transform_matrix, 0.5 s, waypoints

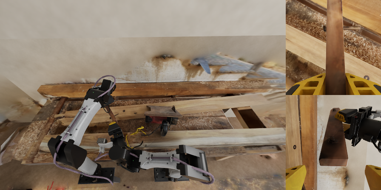R 204 99 261, 94 34 -7, 6 4 100, 74. L 387 193 259, 51 33 -80, 53 -85 -1, 21. Camera -61 -54 871, 63 -1 -78, -3 -100 0
right matrix: -0.347 0.060 0.936 0.204 0.938 0.041 0.345 0.099 -0.018 0.997 -0.071 0.261; gripper: 0.074
left matrix: 0.681 0.530 0.505 0.387 0.417 -0.848 0.328 0.193 0.602 -0.012 -0.798 0.259; gripper: 0.021

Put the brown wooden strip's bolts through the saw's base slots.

right matrix: -0.350 0.051 0.935 0.243 0.936 0.046 0.348 0.111 -0.025 0.998 -0.064 0.254
left matrix: 0.685 0.528 0.502 0.387 0.415 -0.849 0.326 0.193 0.599 -0.014 -0.801 0.257; gripper: 0.000
